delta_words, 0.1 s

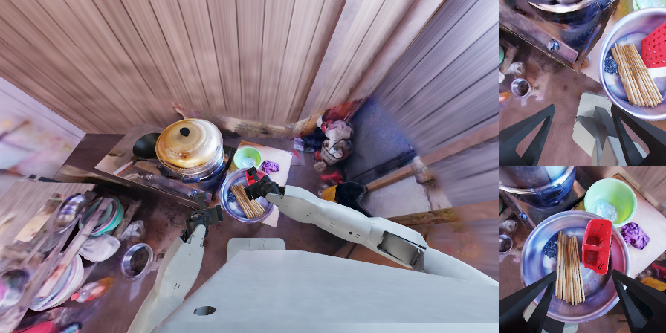R 26 695 254, -28 86 43, 85 1 53, 89. L -192 687 118, -9 92 38, 97 1 22, 89. Base. Head 0 62. Camera 895, 0 88 47, 100 0 0

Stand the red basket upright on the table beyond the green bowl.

R right 0 open 1 L right 0 B510498500
